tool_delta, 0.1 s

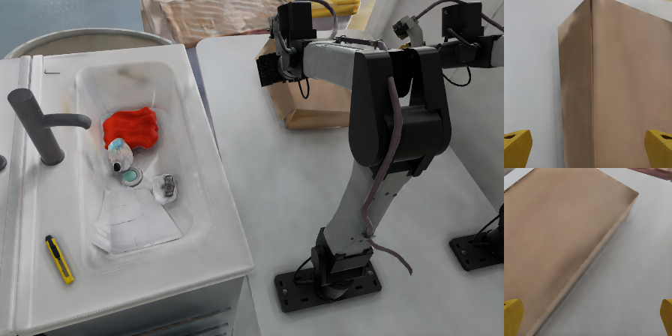R 380 528 735, -62 59 51, 67 6 74, 94. L 129 524 682, 4 67 74, 96 -23 16, 78. Camera 670, 7 80 59, 100 -9 0

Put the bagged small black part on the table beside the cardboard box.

R511516459498496493501 L496434464515500500499
